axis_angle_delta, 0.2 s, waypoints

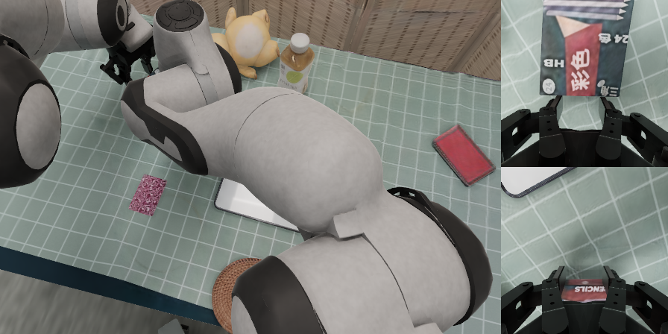R 586 268 45, 6 13 -99, -92 40 0, 45. L 653 417 48, -1 -5 -100, -92 39 -1, 45. Camera 192 3 785, 39 12 -91, 29 -96 0

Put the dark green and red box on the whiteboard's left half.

right position: -0.3 -1.4 1.0; rotation: 0.98 -0.19 -0.09 0.9; gripper: 4.5
left position: -1.3 -2.2 0.8; rotation: -0.05 0.99 -0.14 0.7; gripper: 4.5
